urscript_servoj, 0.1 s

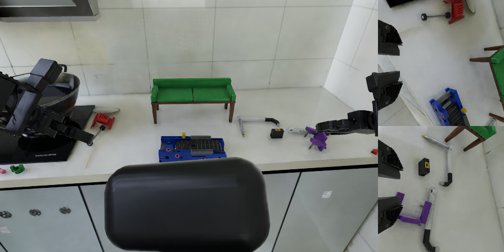R joints -93 -85 70 -84 -102 61 2, 548 -491 110, 71 23 -66, 7 -97 -25, 29. L joints -130 73 -95 -105 123 73 18, 483 272 174, 55 -32 -77, -50 -86 0, 25. Camera -67 20 562, 83 -7 -55, -8 -100 0
servoj([-1.6163, -1.4807, 1.2259, -1.4623, -1.7851, 1.0638, 0.0297]) # right
rq_move(166) # right
servoj([-2.2607, 1.2658, -1.6597, -1.8297, 2.1434, 1.2808, 0.3077]) # left
rq_move(176) # left

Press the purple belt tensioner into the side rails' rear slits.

servoj([-1.6034, -1.4730, 1.2331, -1.4161, -1.8620, 1.0438, -0.0683]) # right
rq_move(164) # right
rq_move(174) # left
